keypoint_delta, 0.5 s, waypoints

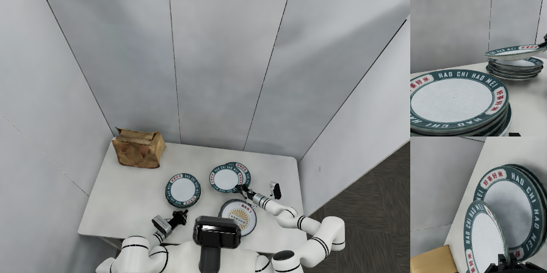R 196 1265 496, -55 56 62, 32 83 -46, 8. L -80 1352 390, 61 35 71, 76 0 -65, 0. Camera 1387, 1 84 54, 100 -2 0

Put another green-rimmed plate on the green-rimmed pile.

R548530528507498506501486516 L500500500
